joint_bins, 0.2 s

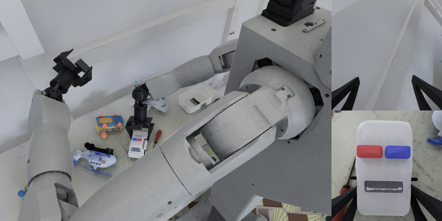R joints -58 -8 94 71 -6 -7 65, 427 224 35, -39 34 -86, 66 75 0, 76. L joints 19 68 -28 -96 21 -30 20, 642 323 381, 63 -77 0, -48 -39 -78, 88. Camera -145 481 945, 53 -37 -76, -58 -82 0

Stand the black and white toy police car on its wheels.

135 128 120 126 139 129 131 184 128 128 128 128 130 129 128 252
